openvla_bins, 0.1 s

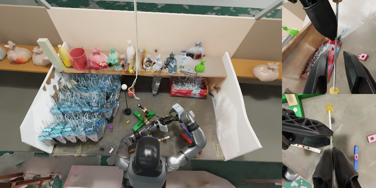R 235 171 1014, -31 27 91, 81 -42 40, 3. L 215 176 1039, 92 -36 17, 28 89 37, 22. Camera 1120, 1 -56 -83

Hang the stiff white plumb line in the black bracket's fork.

128 128 128 128 128 128 0 128 128 128 127 128 128 0
